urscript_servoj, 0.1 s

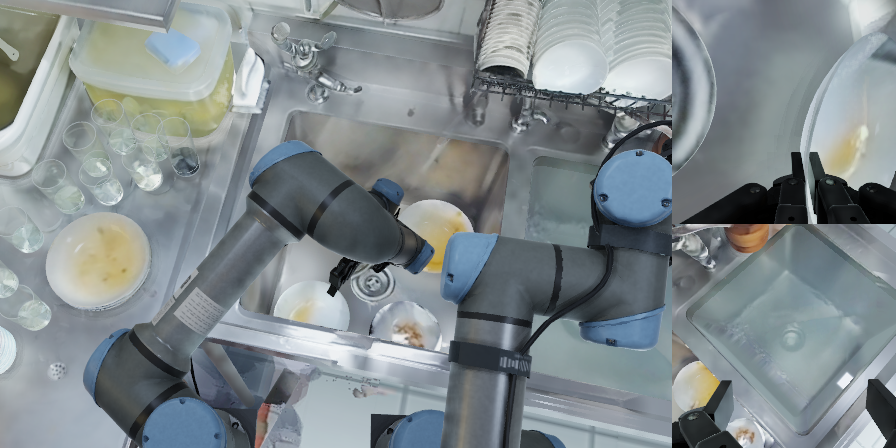R joints -97 -55 -111 -84 69 44, 282 -448 795, 27 -40 -87, -82 -57 0, 88. L joints 50 -15 80 -111 -93 86, 432 -19 44, -57 40 -72, -59 41 70, 6. Camera -113 -48 1632, 42 2 -91, 4 -100 0
servoj([-1.6943, -0.9574, -1.9315, -1.4725, 1.2022, 0.7615]) # right
rq_move(0) # right
servoj([0.8797, -0.2668, 1.4029, -1.9420, -1.6278, 1.4981]) # left
rq_move(238) # left

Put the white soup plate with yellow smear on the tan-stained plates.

servoj([0.8801, -0.3225, 1.4383, -1.9233, -1.6296, 1.4975]) # left
rq_move(255) # left
